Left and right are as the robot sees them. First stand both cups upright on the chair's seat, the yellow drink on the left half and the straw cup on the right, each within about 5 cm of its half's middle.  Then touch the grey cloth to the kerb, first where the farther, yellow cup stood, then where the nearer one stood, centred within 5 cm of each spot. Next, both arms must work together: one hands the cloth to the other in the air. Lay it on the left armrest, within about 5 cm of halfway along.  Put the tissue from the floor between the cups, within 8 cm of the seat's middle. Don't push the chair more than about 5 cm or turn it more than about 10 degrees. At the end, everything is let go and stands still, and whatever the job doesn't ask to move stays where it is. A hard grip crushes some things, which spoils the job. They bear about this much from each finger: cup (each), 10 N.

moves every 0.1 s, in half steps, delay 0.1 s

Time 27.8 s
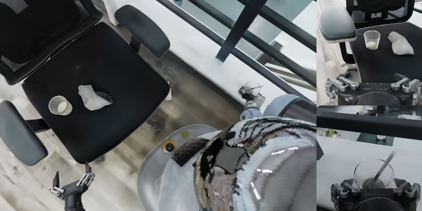C577 R632808348530567568591501459094e634678261 L421706247468558575592500538104e520670141

R505510507
R504506501500502500495e489508488
R503504497500502500495e492506485
R501502496500502500495
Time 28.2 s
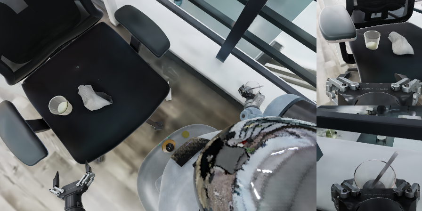C577 R632809349530567568591501459092e632679261 L421706247468558575592500538104e520670141

R503500497498500499495
R501500498498500499495
R500500500500500500495
R500500500500500500495
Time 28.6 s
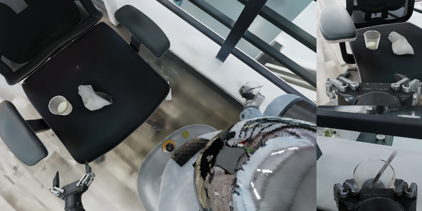C577 R632809349530567568591500459085e632679260 L421706247468558575592500538104e520670141

R501500498500500500495
R501500498500500500495
R501502498500500500495
R500502500500500500495
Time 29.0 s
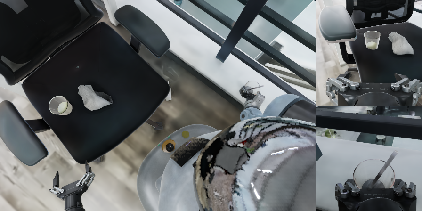C577 R632809349530567568591500459082e632679260 L421706247468558575592500538104e520670141

R498502499500500500495
R500502497499500502508
hold
hold
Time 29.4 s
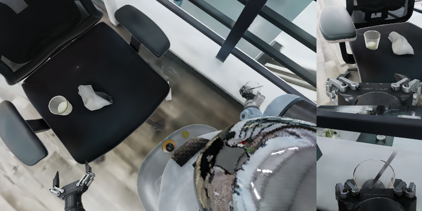C577 R633809349530567568591501459082e632679260 L421706247468558575592500538104e520670141

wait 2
R498480499
R500460500
R492424512
R482400521e541448480
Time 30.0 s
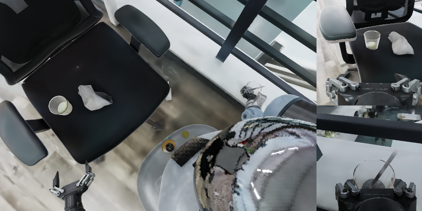C577 R633802347531568566591499458082e636674259 L421706247468558575592500538104e520670141

R449398538504494501500e532458488
R429404552504490501500
R414412563504488501500
R413416565504488501500
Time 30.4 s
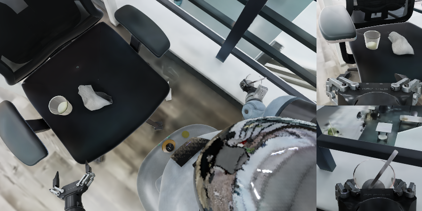C577 R622785355528568568593499463082e642668259 L421706247468558575592500538104e520670141

R408420564503490503500
R409418567505490504500e499504520
R409416567505488504500e494510519
R413418562504490501500
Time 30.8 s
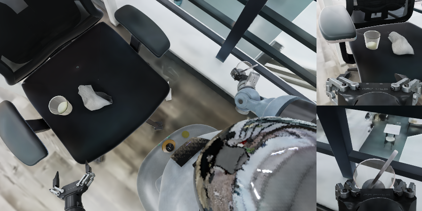C577 R607773364523569569595499469082e643667264 L421706247468558575592500538104e520670141

R410418565504490501500
R407418565506488502500
R407420562503488503500
R410424559503490503500
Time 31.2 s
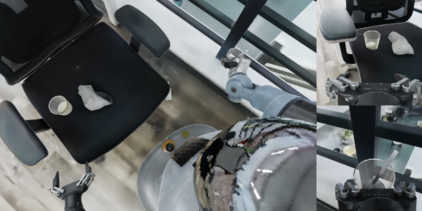C577 R589757376517569571597499477082e641671272 L421706247468558575592500538104e520670141

R407420562506488502500e469534539
R408424558503488503500e463538540
R410420559503490503500
R410418562506490502500
